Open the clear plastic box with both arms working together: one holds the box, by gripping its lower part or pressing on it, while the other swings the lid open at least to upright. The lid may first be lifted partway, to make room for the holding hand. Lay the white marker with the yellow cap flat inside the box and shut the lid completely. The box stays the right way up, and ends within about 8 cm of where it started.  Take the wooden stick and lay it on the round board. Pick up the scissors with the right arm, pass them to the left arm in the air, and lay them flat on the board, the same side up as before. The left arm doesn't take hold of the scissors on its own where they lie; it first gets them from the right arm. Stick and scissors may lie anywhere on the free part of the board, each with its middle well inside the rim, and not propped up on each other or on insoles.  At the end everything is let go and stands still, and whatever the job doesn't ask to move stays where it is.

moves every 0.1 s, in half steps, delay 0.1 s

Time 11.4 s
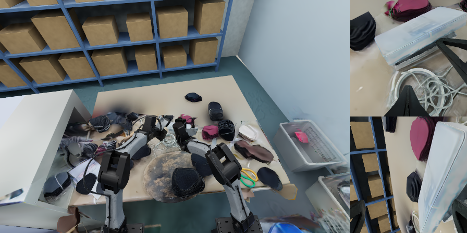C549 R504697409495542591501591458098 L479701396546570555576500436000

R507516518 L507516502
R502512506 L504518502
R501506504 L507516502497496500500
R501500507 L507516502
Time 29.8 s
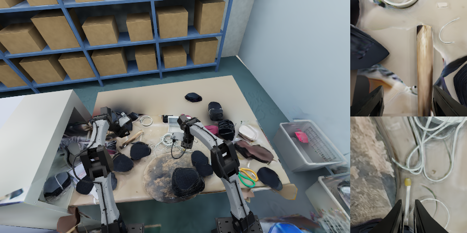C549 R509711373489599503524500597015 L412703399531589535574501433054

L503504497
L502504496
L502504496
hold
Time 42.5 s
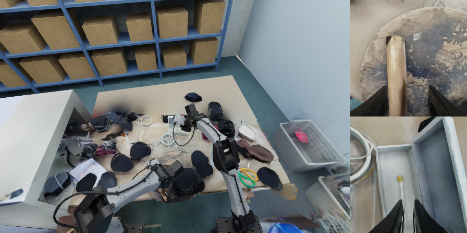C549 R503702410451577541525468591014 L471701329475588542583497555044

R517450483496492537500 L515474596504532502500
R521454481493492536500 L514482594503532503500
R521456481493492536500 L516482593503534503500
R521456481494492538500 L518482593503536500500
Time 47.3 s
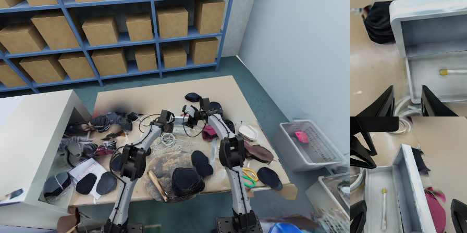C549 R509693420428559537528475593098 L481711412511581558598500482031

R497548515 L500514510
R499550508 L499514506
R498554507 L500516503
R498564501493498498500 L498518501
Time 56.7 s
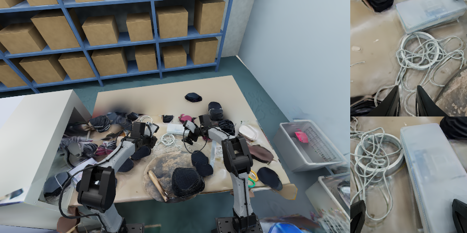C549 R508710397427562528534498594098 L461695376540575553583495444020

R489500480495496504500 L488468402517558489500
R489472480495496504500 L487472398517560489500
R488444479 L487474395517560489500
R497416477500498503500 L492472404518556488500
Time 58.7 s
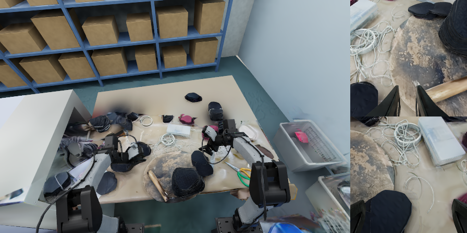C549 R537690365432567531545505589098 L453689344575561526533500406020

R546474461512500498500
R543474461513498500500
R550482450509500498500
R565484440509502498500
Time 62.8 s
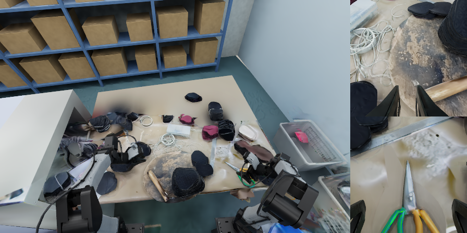C549 R586706339447571547565498576076 L453689344575561526533500406020

R491534508497500503470
R486542508495502504488
R485532504497502505495
R481528502495502507500
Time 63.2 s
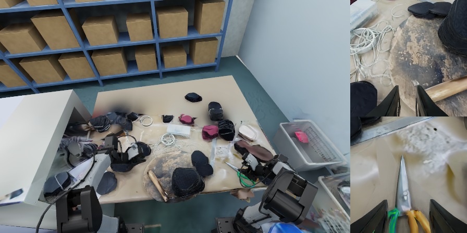C549 R587713340448571548565497576047 L453689344575561526533500406020

R484526505497500505500
R484524505495500507500
R483522504495500507500
R485518504
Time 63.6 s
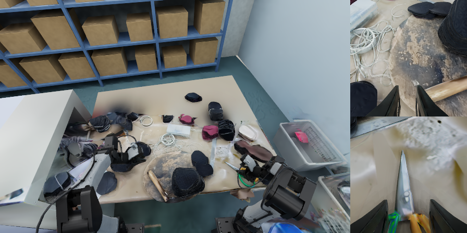C549 R586717341448571548566497575047 L453689344575561526533500406020

R485518504
R487510503
R486510501
R487512503
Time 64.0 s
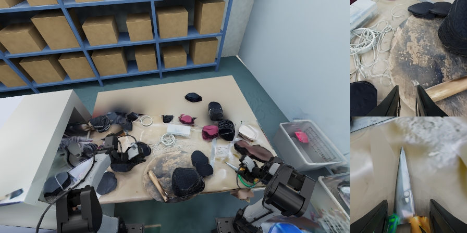C549 R586719341448570548566498575047 L453689344575561526533500406020

R487516503
R486514501
R489512499
R490512498493498501500
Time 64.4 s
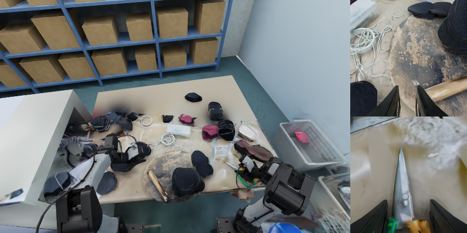C549 R586720342447569549566498575047 L453689344575561526533500406020

R490512498494498499500
R492512496494498499500
R492512496493498501500
R493510495494500499500
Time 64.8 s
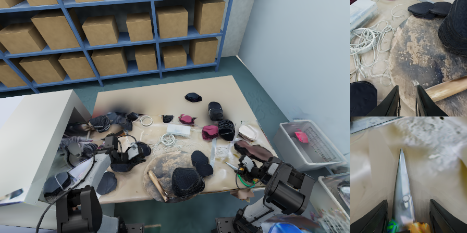C549 R585720342446569549566498575047 L453689344575561526533500406020

R496508495
R497506497
R497506497
R499504498499500498460
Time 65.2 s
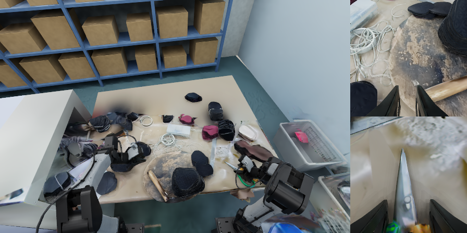C549 R585720342446569549566499575047 L453689344575561526533500406020

R500500500500500500460
R502500499499500498477
R502500499499500498478
R503502497499500498478
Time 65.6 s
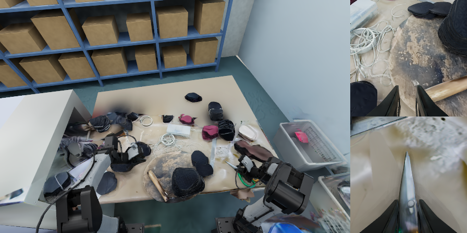C549 R584720342445568549566499575023 L453689344575561526533500406020

hold
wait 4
R506474495 L503502500500500500520
R509448492 L503504500500502500520
R512418498 L504508499499502498509
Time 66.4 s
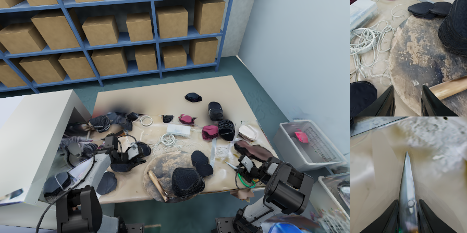C549 R582719338443570543565506576023 L453689344575561526533500406039

R522392521514500492490 L507510499
R525378534521502491490 L507512499499504498500
R506380536521498494490 L508512501
R488386536519496498490 L510514502500506497500
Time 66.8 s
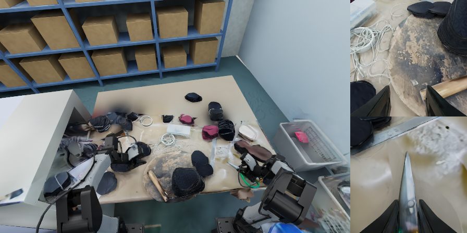C549 R584705338445572543565504576023 L453689343575561526533500406040

R479390538519494498490 L510516502500506497500
R453408540517486499490 L510518502500506497500
R433426541516482500490 L513520503499508496500
R420440538513480503490 L513520503499508496500
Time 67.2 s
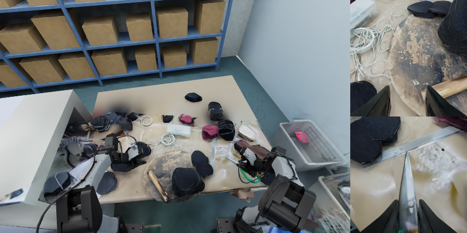C549 R577698341443572540558501581023 L453690343575561526532501405040

R418446538511480504490 L513520503499508496500
R416448539511480504490 L515518503499508496500
R415450541512480506490 L515518503499508496500
R414450543512480506490 L517518502498508494500
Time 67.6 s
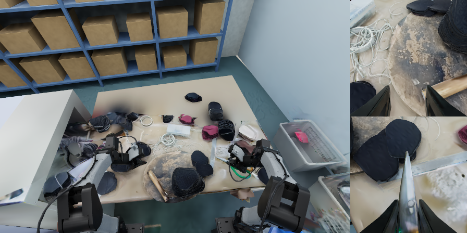C549 R563696343438573529545503589023 L453691344575561525531500405040

R413452542512480506490 L517518502499508493500
R411454543511480507490 L518518501499508493500
R410460539506480508490 L518518501499510493500
R410462539506480508490 L520518499498510494500
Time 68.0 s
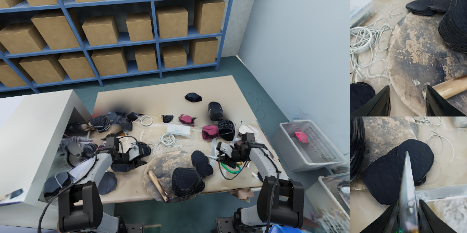C549 R547695347435573519530502595023 L453693344576561524530500405040

R409460540508478509490 L518518501499510496500
R406460540508478509490 L520516502501508494500
R405460538508478509490 L518516503501508494500
R402460535508478509490 L518518501498508494500
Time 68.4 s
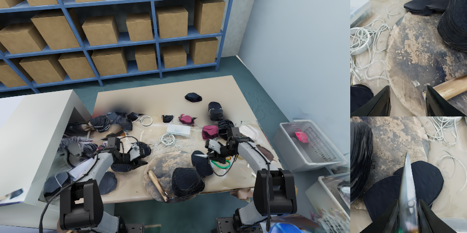C549 R533695350433574509516502599023 L454694344576560523528501404040

R403464532509478511490 L517520499498508494500
R402466528509478511490 L518518501498508494500
R401468523506478511490 L518518501498508494500
R400472519506480511490 L520518499498510494500
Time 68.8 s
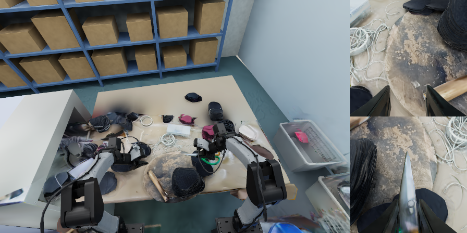C549 R519695352432574500503502600023 L455695344577560521527500404040

R399474515506480511490 L518518501501510494500
R398478510504482512490 L518518501501510494500
R398480507504482512490 L517516502501508494500
R399484502504484512490 L518518501499508493500
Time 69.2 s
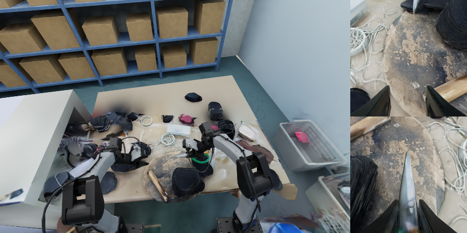C549 R507698352433574493492502600023 L455696344578560520525501403040

R399486499504484512490 L518518501499508493500
R399488496503486513490 L519520498498508494500
R401490495503488513490 L519520498498510494500
R409488496502490512490 L519518498498510494500
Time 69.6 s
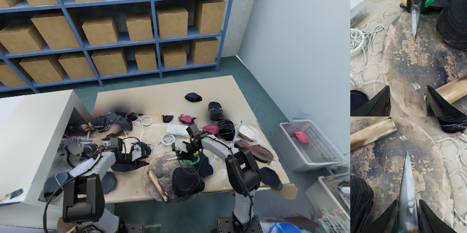C549 R492703349434574487482501598023 L456698345578559519523500403040

R412496496502492512490 L535524502498508494500
R416500501502496512490 L549528507501506494500
R436494500500498513490 L545526502495504494500
R456480502499500511490 L546532496487502493500
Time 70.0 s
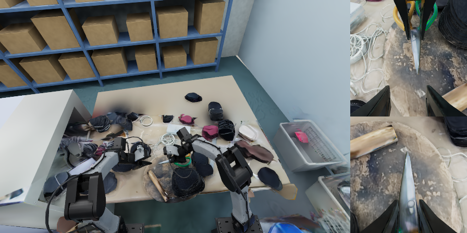C549 R483709347434574485479501598023 L460699346579558519520505402040

R471466508500502513490 L545532502488500494500
R473464509500500513490 L543532499488500494500
R475464507502500512490 L537530496486500496500
R475464507502498512490 L534530498487500497500
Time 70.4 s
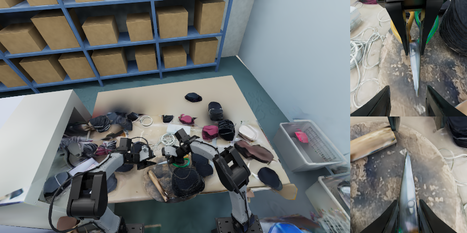C549 R482709348434574486481501598023 L466702347580556519520504402040

R475464507502498512490 L533530499489500499500
R477466503502498512490 L526528497490500500500
R485478497499498508490 L523528497490500500500
R489484496498498507490 L523526497490500500500
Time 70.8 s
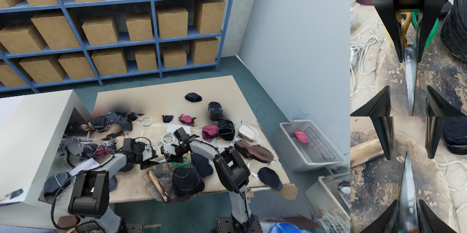C549 R480706348432572486480500598023 L469703348581556519520504402040

R494486499 L524528498490500500500
R496490501 L524528498490500500500
R498494501 L520526497491500502500
R501496502 L513526494491500502500
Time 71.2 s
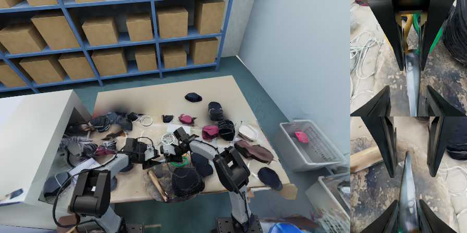C549 R479705348431570485480501598023 L472703348581556518520503402040

L511522494493500501500
L509520495494500499500
L509520495493502501500
L509518495493502501500
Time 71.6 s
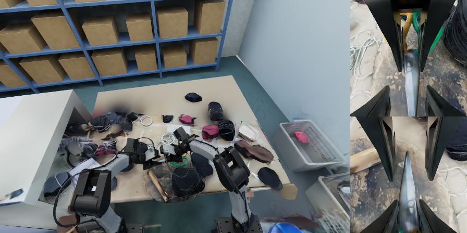C549 R479705348430570485480501598023 L472704348581556518521502402040

L509516498
L504508502
L501502502
hold
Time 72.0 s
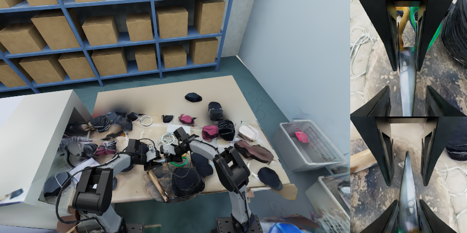C549 R479705348430570485480501598023 L473707347580557516520499402040

L501498504
L501498504
L501498504
L501496504
L501496504
L501496504
L501496504
L500496503
L500496503
L500496503
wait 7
L500500500502500499461
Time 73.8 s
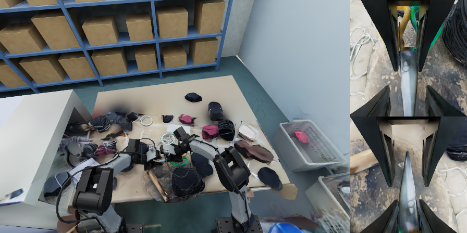C549 R479705348430570485480500598023 L473706348580557516520499402040

L500500500502500499461
L500500500503500500486
L498500501501500502487
L499500498500500500487
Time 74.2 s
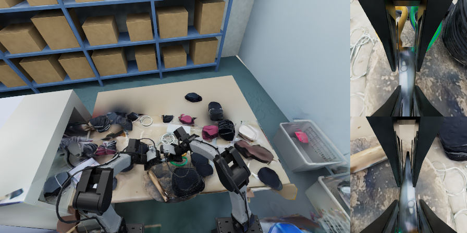C549 R479704349430570486480499598024 L473706348581557516520499402014

L498500501
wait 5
R500502497500500500524
R500502497500500500524
R500502497500500500518
R500506497 L503498497
R500506497 L503498497
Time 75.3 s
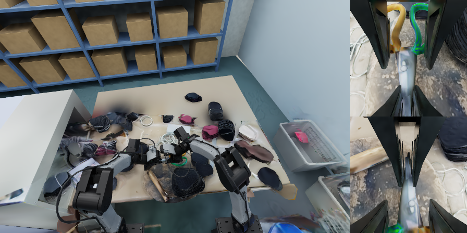C549 R479704349430570486480499598046 L473707348580558516521499402014

R500506497 L503498497
R514488502 L503498497
R529468505 L503498497
R546446506 L503498497
R555430517505498503500
